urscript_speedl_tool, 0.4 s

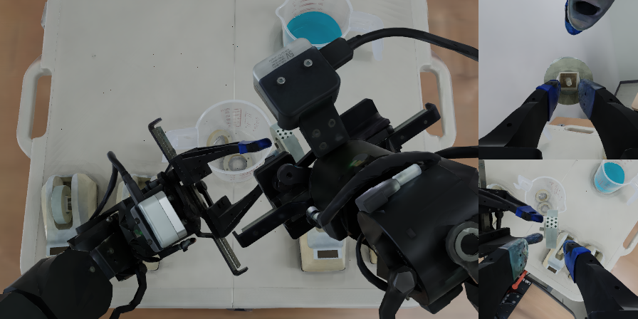R 36 460 147, -28 82 50, 84 -4 55, 31. L 15 510 157, 84 -37 39, 50 26 -83, 17. Camera 733, -3 96 29, 100 3 0

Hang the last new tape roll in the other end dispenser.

speedl(in_tool([-0.002, 0.003, 0.001, -0.01, -0.01, -0.01]), a=5) # right
rq_move(182) # right
speedl(in_tool([-0.004, -0.004, -0.001, 0.00, 0.00, 0.01]), a=5) # left
rq_move(255) # left
